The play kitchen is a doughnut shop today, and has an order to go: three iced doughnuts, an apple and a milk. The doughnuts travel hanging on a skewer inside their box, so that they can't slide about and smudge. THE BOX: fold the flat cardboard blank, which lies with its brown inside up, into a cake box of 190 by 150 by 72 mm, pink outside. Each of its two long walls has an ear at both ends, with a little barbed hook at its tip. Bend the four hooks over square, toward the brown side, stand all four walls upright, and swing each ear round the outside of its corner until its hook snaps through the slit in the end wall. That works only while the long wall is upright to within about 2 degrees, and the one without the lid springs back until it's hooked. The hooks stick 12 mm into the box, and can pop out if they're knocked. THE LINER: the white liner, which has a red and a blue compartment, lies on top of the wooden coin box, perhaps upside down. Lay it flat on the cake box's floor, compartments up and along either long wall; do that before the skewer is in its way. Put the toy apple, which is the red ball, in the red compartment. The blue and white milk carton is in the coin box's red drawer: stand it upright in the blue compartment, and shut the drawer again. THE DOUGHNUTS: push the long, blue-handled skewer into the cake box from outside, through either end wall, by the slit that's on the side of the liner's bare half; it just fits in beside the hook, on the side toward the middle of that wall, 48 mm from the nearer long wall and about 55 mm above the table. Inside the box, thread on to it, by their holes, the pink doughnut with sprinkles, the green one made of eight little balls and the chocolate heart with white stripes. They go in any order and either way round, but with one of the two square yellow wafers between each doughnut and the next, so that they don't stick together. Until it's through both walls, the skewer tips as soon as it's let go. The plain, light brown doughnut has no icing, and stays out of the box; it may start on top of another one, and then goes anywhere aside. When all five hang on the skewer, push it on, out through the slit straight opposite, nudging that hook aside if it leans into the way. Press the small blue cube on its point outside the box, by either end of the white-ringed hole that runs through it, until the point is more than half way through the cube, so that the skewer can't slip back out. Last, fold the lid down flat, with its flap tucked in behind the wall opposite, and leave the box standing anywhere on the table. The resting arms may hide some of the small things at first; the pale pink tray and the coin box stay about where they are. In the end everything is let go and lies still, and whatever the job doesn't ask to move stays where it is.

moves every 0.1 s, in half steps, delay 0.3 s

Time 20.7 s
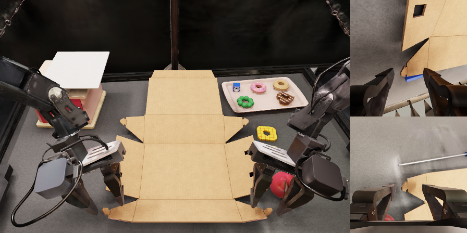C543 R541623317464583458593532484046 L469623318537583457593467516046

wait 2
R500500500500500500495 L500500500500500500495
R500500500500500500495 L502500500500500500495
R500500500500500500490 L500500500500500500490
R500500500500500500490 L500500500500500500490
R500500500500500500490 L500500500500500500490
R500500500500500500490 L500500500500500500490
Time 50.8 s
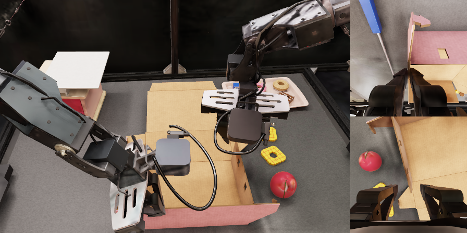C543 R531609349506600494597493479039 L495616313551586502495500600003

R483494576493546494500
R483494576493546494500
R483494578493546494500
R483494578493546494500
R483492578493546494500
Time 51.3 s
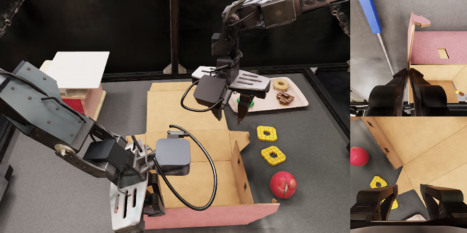C543 R528609364509599487584485448039 L495616313551586502495500600003

R483494578493546494500
R483492578495546497500
R483494578495546497500
R483494578495546497500
R483494578493546494500
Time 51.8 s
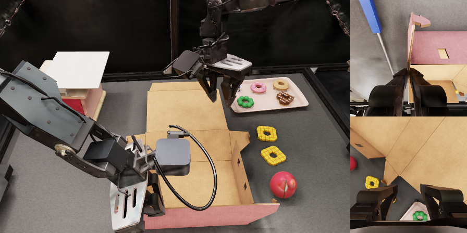C543 R526610379510597478561477424039 L495616313551586502495500600003

R485494579493546494500
R485494579495544497500
R485494579495544497500
R485500577497538497500
R488504567496530499500
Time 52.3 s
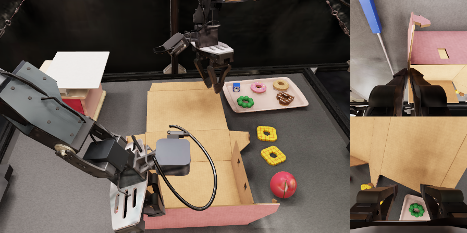C543 R523611395507595470531469410039 L495616313551586502495500600003

R488504557500524500500
R491498545500518502500
R494500525501510502500
R495502511501506502500
R496504507503504505500
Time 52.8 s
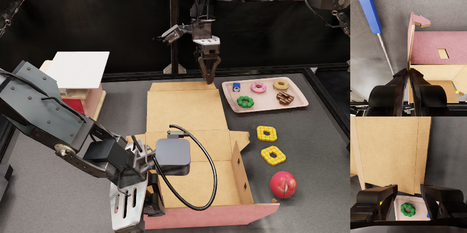C543 R521615407504594465508465407039 L495616313551586502495500600003

R499500506
R501500504
R501498504
R501500502
R500498502
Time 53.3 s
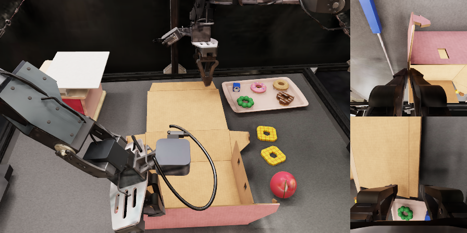C543 R520618408502594465505465406039 L495616313551586502495500600003

R500498502
R498496501
R500492502
R498488501
R497488503
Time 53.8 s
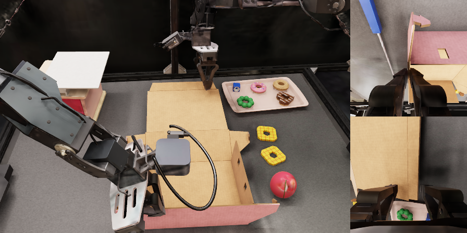C543 R520621408502594465504465406039 L495616313551586502495500600003

R497486503
R497488503
R497486503
R500488502
R499488504
R500490502
R500492502
R500494502
hold
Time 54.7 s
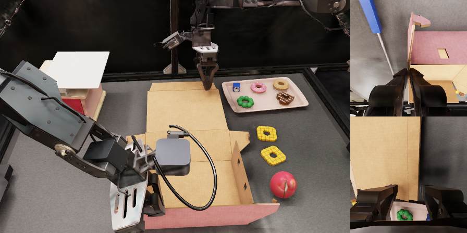C543 R520620408502594465504465406039 L495616313551586502495500600003

hold
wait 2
R500500502500500500461
R501500502500500500461
R500500498499500498475
R492500490500498500494 L499502504
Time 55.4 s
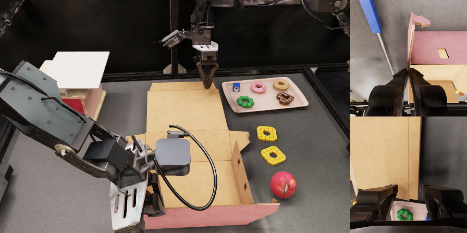C543 R520620408501594466504466406032 L495616313552586502495500600003

R497502497 L499502504
L499502504
hold
R496500499516500500498 L499500504
R497502497531500501498
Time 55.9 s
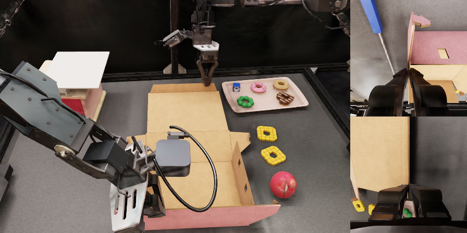C543 R521620408501594465505465406003 L495616312552586502496500600003

R497502497541500500498
R499502498545500501498
R500502498545502501498
R504504499545502501498
R504504499545502501498
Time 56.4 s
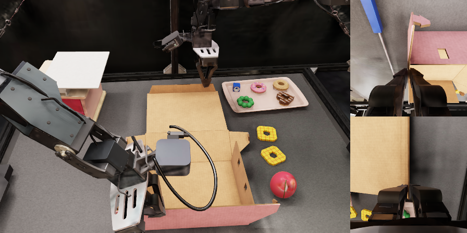C543 R520620408501599483505483402003 L495616313552586502495501600003

R504504499545502501498
R505504497547502501498
R504502499547502501498
R504502501531500501498
R504504501515500499498
